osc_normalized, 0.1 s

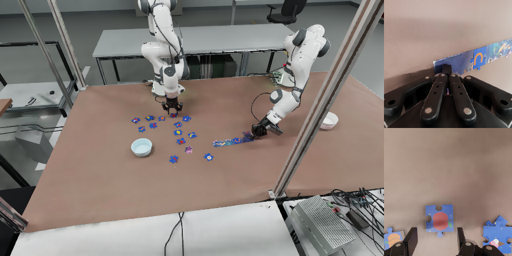R 310 -470 36, -13 1 -99, 19 98 -1, 56. L 588 7 16, 1 -57 -82, 1 -82 57, 0. Camera 1492 -486 987, -73 9 -68, 12 99 0

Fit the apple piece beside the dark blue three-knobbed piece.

[-0.012, -0.003, -0.015, 0.000, 0.000, 0.000, -0.27, 0.000, 0.000, 0.000, 0.000, 0.000, 0.000, 1.00]
